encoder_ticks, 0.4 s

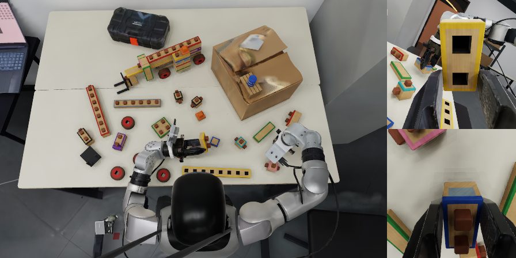R joints -62 -78 65 32 -14 -50 62, 271 -308 44, 1 1 -100, 71 70 2, 31. L joints -28 20 -10 0 -47 35 -65, 251 -23 151, 0 -97 26, -87 13 49, 31. Camera 14 3 1034, 32 0 -95, -2 -100 -1
1339,1157,2784,2407,1888,1484,2757,31,1726,2274,1934,2045,1515,2449,1306,31

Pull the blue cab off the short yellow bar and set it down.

1340,1159,2785,2411,1877,1487,2755,0,1726,2274,1934,2045,1515,2449,1306,0
